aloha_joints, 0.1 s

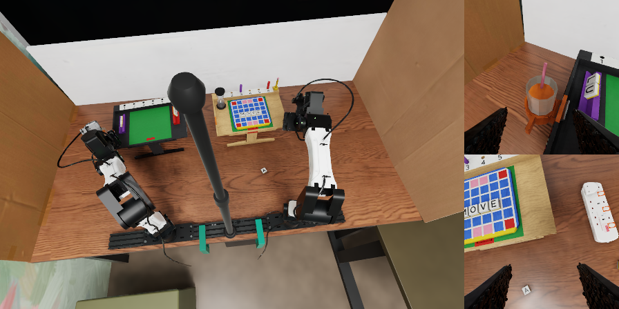R joints -13 73 73 -52 -10 1, 335 -291 257, 62 3 -78, -12 -98 -13, 62. L joints 34 85 51 10 5 2, 386 493 214, 80 44 -41, 48 -88 -1, 59. Camera -194 -10 1011, 48 -3 -88, -10 -99 -2
[0.588, 1.492, 0.892, 0.175, 0.084, 0.029, 0.62, -0.221, 1.277, 1.273, -0.908, -0.182, 0.012, 0.65]

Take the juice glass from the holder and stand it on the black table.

[0.571, 1.526, 0.908, 0.201, 0.055, 0.002, 0.63, -0.499, 0.903, 0.896, -0.679, -0.410, -0.171, 0.66]
